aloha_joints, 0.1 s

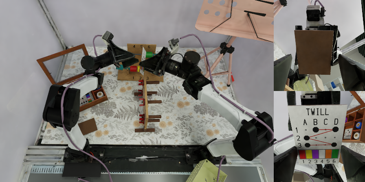R joints 28 83 63 18 -33 60, 321 12 343, 46 89 -1, 42 -23 -88, 75. L joints -12 102 60 78 59 -101, 356 60 353, 23 -92 31, -43 19 88, 86. Camera -125 44 896, 50 0 -87, 1 -100 1
[-0.217, 1.777, 1.052, 1.366, 1.024, -1.759, 0.99, 0.493, 1.446, 1.094, 0.322, -0.581, 1.052, 0.87]

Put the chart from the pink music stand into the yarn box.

[-0.217, 1.777, 1.052, 1.366, 1.024, -1.759, 1.00, 0.498, 1.442, 1.064, 0.380, -0.601, 1.073, 0.70]
